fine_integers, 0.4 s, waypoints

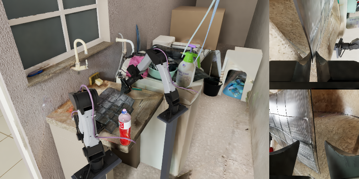R 402 -208 21, 32 79 -52, 41 -61 -67, 63. L 197 123 28, 43 -82 -37, -23 -50 84, 10. Camera -551 606 795, 61 -61 -51, -71 -71 0
40243,-20806,2086,-21613,-2982,-6139,6345,19685,12325,2792,20005,375,6110,1003

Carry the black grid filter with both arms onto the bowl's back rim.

39908,-19683,1916,-21661,-2808,-6122,5116,19690,12323,2796,20003,374,6112,436
